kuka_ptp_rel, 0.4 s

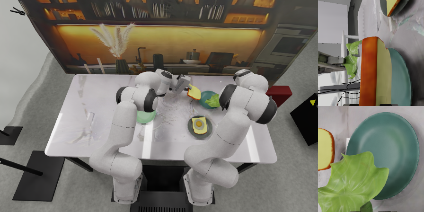R joints -31 30 -2 -111 40 117 -15, 518 -450 130, 10 60 -79, 4 -80 -60, 8. L joints -15 54 -9 -80 -72 112 -95, 612 -195 133, -25 -90 -34, 9 33 -94, 14. Camera -199 -8 1183, 53 3 -85, 2 -100 -2

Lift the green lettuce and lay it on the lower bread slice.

R: PTP_REL {A1 0.00, A2 0.00, A3 0.00, A4 0.08, A5 0.00, A6 0.00, A7 0.00}
R: GRIP(6.0)
L: PTP_REL {A1 -1.63, A2 1.59, A3 -0.30, A4 2.93, A5 0.28, A6 1.17, A7 -1.82}
L: GRIP(14.1)
